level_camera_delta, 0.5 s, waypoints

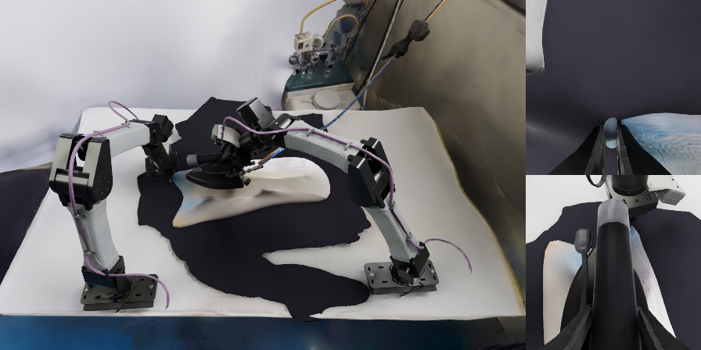R -120 698 496, -78 63 -4, -2 3 100, 31. L -328 835 509, 0 100 -1, 96 0 28, 9. Camera 869, 0 85 53, 100 -1 0

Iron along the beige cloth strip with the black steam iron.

R470509498502508501469 L500500500500500500492
